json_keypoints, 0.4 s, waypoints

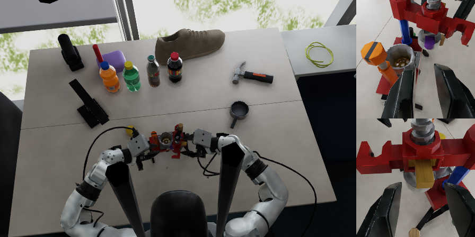R 321 -30 124, 22 85 -48, 97 -23 5, 45. L 308 68 146, 32 -82 -48, -94 -34 -4, 19. Camera -27 12 1047, 44 -3 -90, -8 -100 -1
{"right": {"points": [294.5, -131.8, 181.4, 289.9, -22.6, 122.3, 352.8, -37.2, 125.8]}, "left": {"points": [270.2, 166.2, 203.6, 289.9, 61.4, 145.3, 326.3, 74.5, 147.0]}}

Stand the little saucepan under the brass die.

{"right": {"points": [259.2, -173.0, 186.4, 292.8, -66.4, 132.0, 347.4, -100.9, 136.6]}, "left": {"points": [256.9, 215.9, 157.3, 315.8, 115.8, 113.0, 361.0, 162.0, 115.9]}}
